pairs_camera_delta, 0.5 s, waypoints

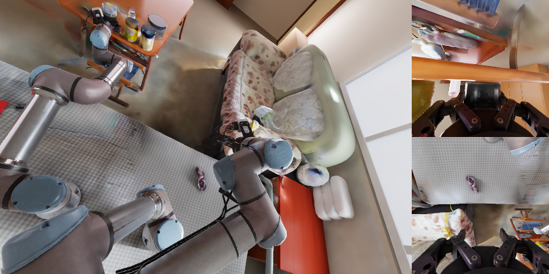R 97 30 691, -27 -5 96, -86 -44 -26, 87. L -627 -765 1051, -15 -79 59, -89 -15 -43, 88. Camera 801, 45 -41 -79

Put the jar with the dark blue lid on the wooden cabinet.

L: position x=-1 y=-6 z=+4 rotation rx=+0.0 ry=-0.1 rz=+0.0 grip=-40
